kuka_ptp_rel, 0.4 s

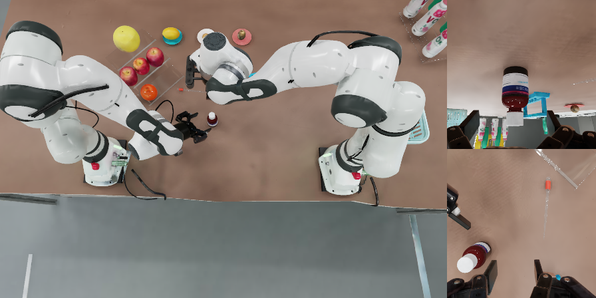R joints 81 21 -16 -113 10 139 -31, 254 61 149, 4 9 -99, 100 2 4, 51. L joints -65 6 -21 -160 137 132 13, 137 84 86, 56 -63 -53, 75 66 0, 88. Camera -280 -21 1177, 26 1 -96, 4 -100 0

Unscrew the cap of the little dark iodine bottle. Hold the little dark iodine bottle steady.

R: PTP_REL {A1 0.98, A2 -2.31, A3 2.16, A4 -1.00, A5 -2.85, A6 -3.23, A7 0.54}
R: GRIP(51.3)
L: GRIP(87.2)
